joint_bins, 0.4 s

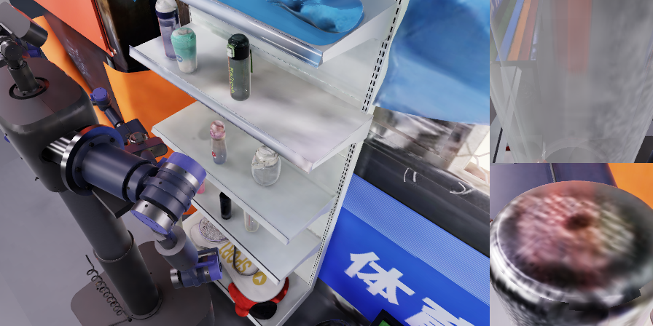R joints 102 -90 -128 -101 29 42 -21, 237 154 581, 30 88 -36, 95 -32 0, 65. L joints 99 78 -78 -101 -83 66 84, 237 157 477, -7 -95 -31, -100 8 0, 60. Camera -194 -886 1601, 47 47 -75, 71 -71 0

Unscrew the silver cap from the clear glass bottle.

186 159 102 150 237 135 84 69 80 117 146 164 103 178 142 54
